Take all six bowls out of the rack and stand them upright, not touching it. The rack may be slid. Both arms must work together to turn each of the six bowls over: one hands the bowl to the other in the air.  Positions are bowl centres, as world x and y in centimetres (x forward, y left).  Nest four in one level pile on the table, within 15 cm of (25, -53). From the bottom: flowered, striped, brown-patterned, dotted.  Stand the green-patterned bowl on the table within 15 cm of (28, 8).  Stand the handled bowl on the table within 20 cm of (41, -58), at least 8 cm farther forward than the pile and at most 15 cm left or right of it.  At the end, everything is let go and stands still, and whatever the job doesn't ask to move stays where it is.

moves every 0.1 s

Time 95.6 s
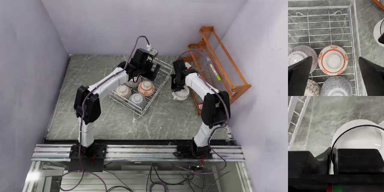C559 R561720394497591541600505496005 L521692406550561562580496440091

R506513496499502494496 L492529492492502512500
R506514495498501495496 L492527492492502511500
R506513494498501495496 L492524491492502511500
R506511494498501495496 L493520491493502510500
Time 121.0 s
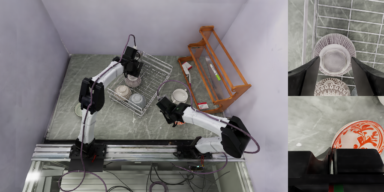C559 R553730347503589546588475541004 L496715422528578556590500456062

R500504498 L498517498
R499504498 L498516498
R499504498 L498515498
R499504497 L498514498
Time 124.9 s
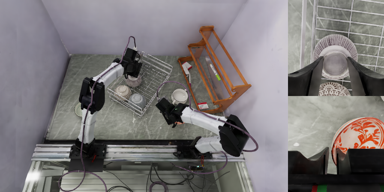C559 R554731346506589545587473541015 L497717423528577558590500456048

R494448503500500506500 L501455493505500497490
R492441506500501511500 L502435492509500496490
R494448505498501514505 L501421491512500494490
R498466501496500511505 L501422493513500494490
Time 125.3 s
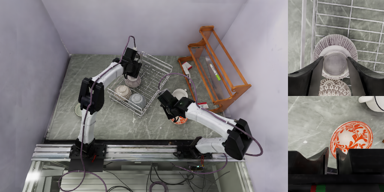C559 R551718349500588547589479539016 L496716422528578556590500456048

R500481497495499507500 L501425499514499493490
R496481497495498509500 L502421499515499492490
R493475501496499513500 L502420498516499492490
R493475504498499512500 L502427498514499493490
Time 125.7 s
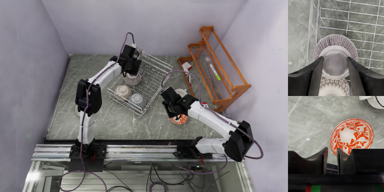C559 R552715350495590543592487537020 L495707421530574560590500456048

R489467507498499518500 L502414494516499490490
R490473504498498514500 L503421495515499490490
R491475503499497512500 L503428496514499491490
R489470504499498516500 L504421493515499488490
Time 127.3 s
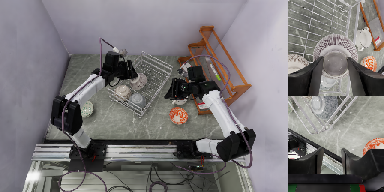C559 R543689363440570538579559516038 L497690399561551560577444469048

R477440515500500535500 L509439479506498462490
R478439515501500535505 L509439479506499462490
R479437514501500535500 L508439478506499462490
R480437514501500535506 L508438478507499463490
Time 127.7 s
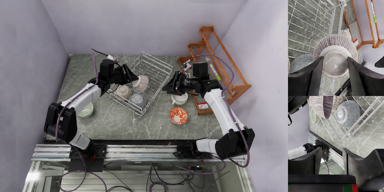C559 R539678368426553541561579509043 L499689391570538560560423478048

R481438513501500535500 L507439477507499463490
R481443512500500533505 L506438476507499463490
R481449509500499530500 L505438477507499464490
R486457505501498524500 L505440483508499470490
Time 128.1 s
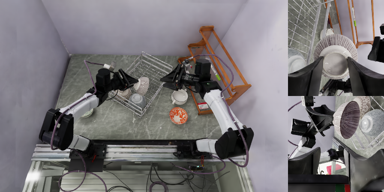C559 R534668374417533545538592503048 L499687385575524562540409486048

R484463501503497518500 L505440485509500473490
R484469498504497513500 L505442485510500475490
R483474496504496510500 L503446484510500477490
R483478496505496507500 L503449484510500479490
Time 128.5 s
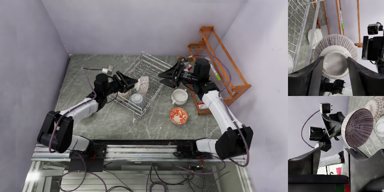C559 R530662375414523545527596502048 L500684382576513563525404490048

R488483498505497505500 L503449488511500483490
R491486499504498503500 L501449489511500483490
R492488498504498503500 L500451488510499483490
R492489497504498502500 L500453486509499482490
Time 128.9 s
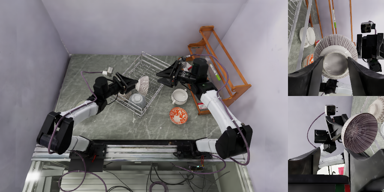C559 R527661375413521545524597502048 L501682379577507563516402491048

R493489497505498502500 L500455488509499484490
R495490497505498501500 L500454491510499486490
R497490497505498501500 L499454493511498487490
R498491497504498501500 L498456494511498489490
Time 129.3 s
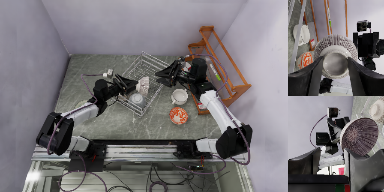C559 R526661375413520545524597503048 L501681377578503563510401493048

R498490497504498501500 L498458494511498490490
R498490496504497501500 L498459495511498491490
R498490496505497501500 L498459496511498492490
R498490496505497501500 L498460496511498492490
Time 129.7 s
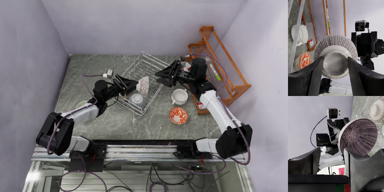C559 R526661376413520545524597502048 L501681377578502563508401493048

R498490496505497501500 L498460496511498492490
R498490496505497501500 L498460496511498492490
R498490496505497501500 L498461495511499493490
R499490496504498501500 L498461495510499493490
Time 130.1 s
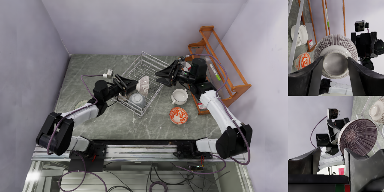C559 R526661376413520545524597503048 L501680377577501563508401492048

R499491496504498501500 L498462495510499493490
R499492496504498501500 L498462495510499493490
R499492496503498501500 L498462495510499493490
R499493496503498501500 L498462495510499493490
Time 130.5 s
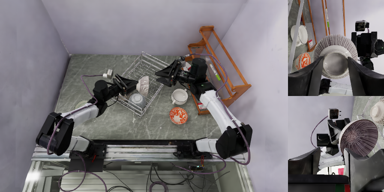C559 R526660376413519546524597504048 L501680377577501563508401492048

R500494496503498501500 L498462495510499493490
R500494496502498501500 L498465496510499493490
R500494496 L499472498508499495490
R500495496 L500483501505499497490
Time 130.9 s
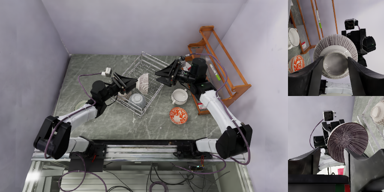C559 R526660376413519546523597505048 L501673375577492563503401485048

R500495496 L500492503
R500495496 L500494503
R500495496 L500493503
R500495496 L500494503
R500495496 L500494503
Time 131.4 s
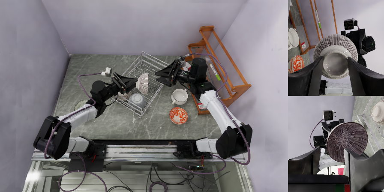C559 R526660376413519545523597505048 L501672375577492563502401484048

R500495497 L500494503
R500495497 L500494503
R501496498 L500494503
R501496499 L500494503
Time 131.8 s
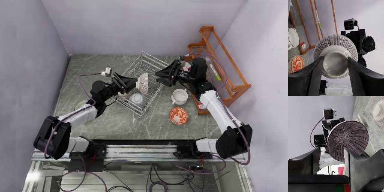C559 R526660375412518544523597505048 L501672376577492563502401484048

R501496499 L500494503
R501496499 L501494503
R501496499 L501494503
R501496500 L501495502
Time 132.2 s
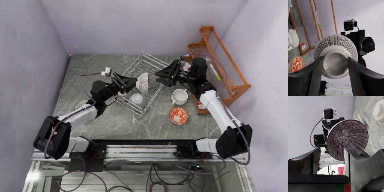C559 R526660375412518544523597505048 L501672376576491564502401484048

R501496500 L501495502
R501496499 L501496502
R501496499 L501496502
R498496499 L501496501
R496496499 L500497501
R487495497502499501500 L500497500
R478495496 L500497500
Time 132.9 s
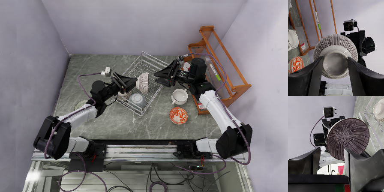C559 R523659373411518542522597507048 L501672376576491564502401484048

R472495496501499502493 L500498500
R471497500500501502493 L500498500
R479498505500503502493 L500498500
R487499509500505502500 L500498500
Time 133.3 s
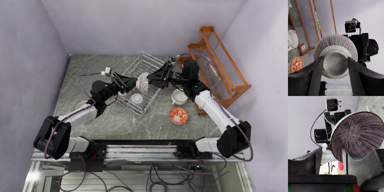C559 R515659370409516537521598508041 L501672376576491564502401484048

R494497510500505501500
R498498510500505501500
R499500509500504500460
R499500508500504500460
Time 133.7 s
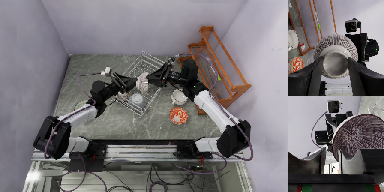C559 R514658371409515538520598509015 L501671376576491564501401484048

R499500508500504500474
R499500507499503500500
R500500507499504500500
R500500507499504500500
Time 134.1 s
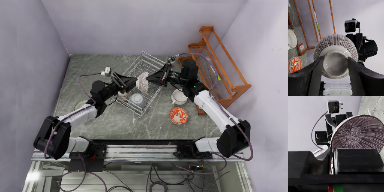C559 R514658371409515538520598509004 L500671376576490564500401484048

R500500507499504500497 L500500500500500502520
R500500507499504500497 L500500500500500502520
R500500507499504500497 L500500500500500502519
R500500505 L500504500
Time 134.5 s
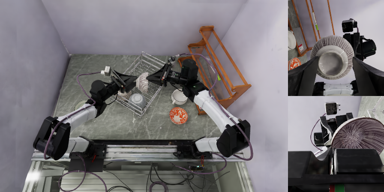C559 R514658372410515540520598508003 L500669376576489564501402482067

R500500504 L500507500
R500500504 L501507500
R500500503 L501507500
R503498503 L498507500498501501507
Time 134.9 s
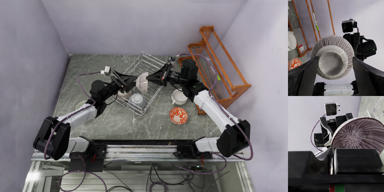C559 R514658372410515540520598507003 L500669376576489564501402482067

R507496503 L494507500498501502507
R515494500501500496498 L488509501498501505521
R524492497503499493498 L481511502499501509516
R529497492505498485498 L479515505500502516514
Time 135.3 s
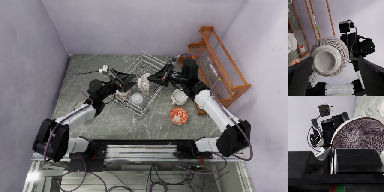C559 R517660373412521542525597504003 L497667377576488564503403478089

R531500486508495481498 L483522506500503523500
R529505477509492476498 L490531507499505528500
R528511472509491474498 L492539506497505531500
R529516471508491472498 L491543506496505532500
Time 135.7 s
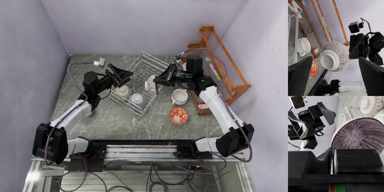C559 R523663370416538540545589510003 L493665380578497563523408468091

R531520473508492471498 L490546506496504533500
R532520475509493471498 L489547506495504533500
R532521476509493471498 L488550507495504534500
R532521476509493471498 L487552507494504534500
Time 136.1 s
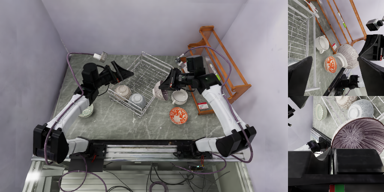C559 R531671365428559538567572516003 L491667382577513562545421460091

R532519476509493471498 L485554507493503534500
R530516475509492471498 L484553507493502534500
R530514476509492471498 L483552507494501534500
R531514478509493471498 L483551506495501534500
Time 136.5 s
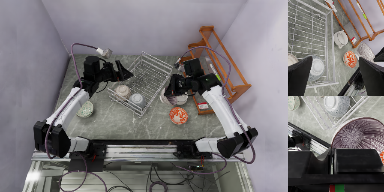C559 R537677360443573536582553522003 L489671385574528562562436455091

R532515479509493471498 L483550504495502534500
R533515480509494470498 L483549503495502534500
R534517481509494470498 L485547503495503534500
R535520481508495470498 L484546502495502534500
